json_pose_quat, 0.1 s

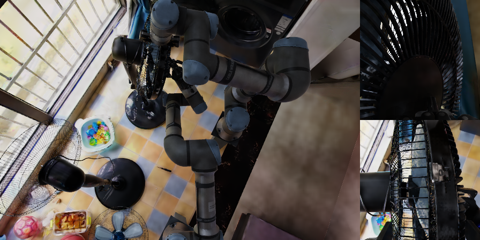R 439 -360 1096, 27 -20 -94, -91 -38 -17, 88. L 441 -430 881, 81 -39 44, -44 -90 1, 0. Camera 113 80 1929, 12 -23 -97, -89 -46 0
{"right": {"position": [0.439, -0.360, 1.096], "rotation": [0.008, 0.814, -0.556, 0.169], "gripper": 0.088}, "left": {"position": [0.441, -0.430, 0.881], "rotation": [0.194, 0.515, -0.117, 0.826], "gripper": 0.000}}

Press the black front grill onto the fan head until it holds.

{"right": {"position": [0.441, -0.361, 1.092], "rotation": [0.009, 0.814, -0.556, 0.167], "gripper": 0.087}, "left": {"rotation": [0.194, 0.516, -0.118, 0.826]}}
